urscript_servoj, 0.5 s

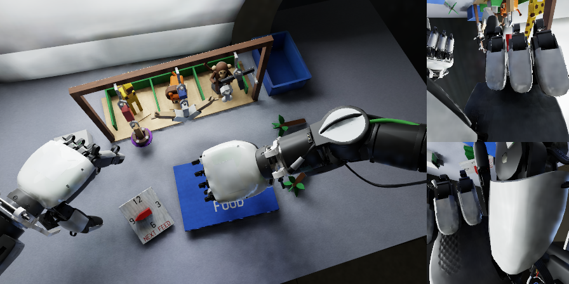R joints -28 -67 60 -100 33 -8, 361 -43 69, -4 0 -100, -7 -100 0, 44, tips 22 108 81, 25 41 89, 23 74 8, 41 72 -2, 58 70 -13. L joints 66 -48 61 7 -57 38, 389 193 92, -16 -68 -72, 86 -45 23, 98, tips 30 -136 69, 33 -13 82, 15 -76 6, 30 -74 -6, 46 -72 -18. Camera 225 27 636, 36 -7 -93, -20 -98 0
servoj([-0.4925, -1.1631, 1.0543, -1.7395, 0.5811, -0.1339]) # right
rq_move(138) # right
set_thumb([0.022, 0.108, 0.081]) # right
set_index([0.025, 0.041, 0.089]) # right
set_middle([0.023, 0.074, 0.008]) # right
set_ring([0.041, 0.072, -0.002]) # right
set_little([0.058, 0.070, -0.013]) # right
servoj([1.1493, -0.8459, 1.0631, 0.1289, -0.9946, 0.6601]) # left
rq_move(0) # left
set_thumb([0.030, -0.136, 0.069]) # left
set_index([0.033, -0.013, 0.082]) # left
set_middle([0.015, -0.076, 0.006]) # left
set_ring([0.030, -0.074, -0.006]) # left
set_little([0.046, -0.072, -0.018]) # left

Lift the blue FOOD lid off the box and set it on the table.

servoj([-0.4820, -1.2188, 1.0771, -1.7961, 0.6036, -0.1568]) # right
rq_move(156) # right
set_thumb([0.022, 0.107, 0.081]) # right
set_index([0.025, 0.042, 0.089]) # right
